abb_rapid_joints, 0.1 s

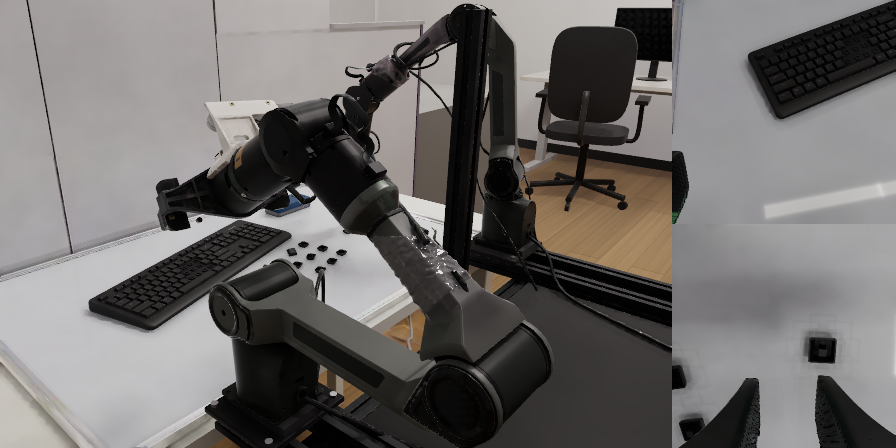R joints 17 98 -54 4 40 16, 308 -202 83, 12 10 -99, -3 -99 -10, 25. L joints -2 -3 -29 -4 67 8, 103 291 253, 83 -10 -55, -15 -99 -5, 100. Camera -427 667 480, 61 -70 -36, -75 -66 0
T_ROB_R: MoveAbsJ [17.3,98.3,-54.4,3.8,40.4,16.0], vmax, fine, tool0;
T_ROB_R: g_MoveTo 24.7;
T_ROB_L: MoveAbsJ [-2.3,-2.7,-28.8,-4.1,66.6,7.6], vmax, fine, tool0;
T_ROB_L: g_MoveTo 100.4;

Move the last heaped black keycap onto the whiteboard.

T_ROB_R: MoveAbsJ [16.9,100.9,-56.4,1.0,43.4,18.1], vmax, fine, tool0;
T_ROB_R: g_MoveTo 24.4;
